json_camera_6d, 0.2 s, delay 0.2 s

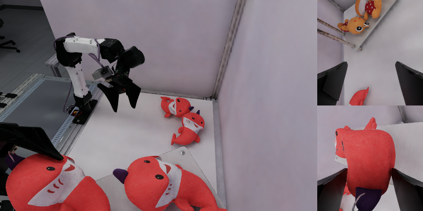R -225 131 352, 82 55 -19, -57 82 -7, 82. L -140 1 727, -10 90 -42, -82 17 55, 91. Camera 807, 0 -72 -69
{"right": {"position": [-0.225, 0.131, 0.352], "rotation": [-0.114, -0.161, -0.980, -0.567, 0.821, -0.069], "gripper": 0.082}, "left": {"position": [-0.140, 0.001, 0.727], "rotation": [-0.567, -0.396, -0.722, -0.818, 0.166, 0.551], "gripper": 0.091}}

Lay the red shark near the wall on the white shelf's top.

{"right": {"position": [-0.173, 0.176, 0.365], "rotation": [-0.400, -0.086, -0.912, -0.591, 0.785, 0.185], "gripper": 0.042}, "left": {"position": [-0.131, -0.005, 0.729], "rotation": [-0.594, -0.367, -0.716, -0.802, 0.205, 0.560], "gripper": 0.091}}
